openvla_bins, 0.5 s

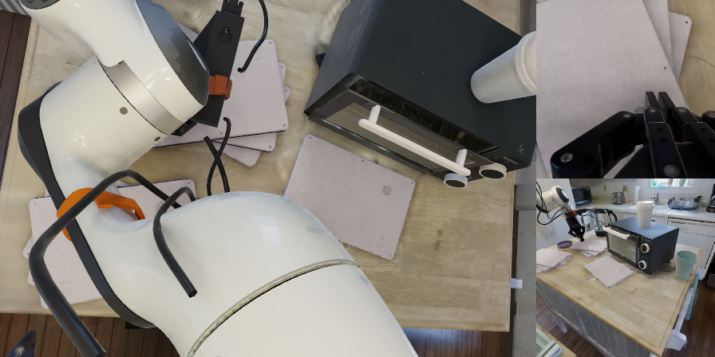R -110 -114 660, 20 16 97, -20 97 -12, 8. Camera 735, 26 -8 -96

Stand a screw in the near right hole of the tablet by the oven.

81 129 117 134 97 136 24
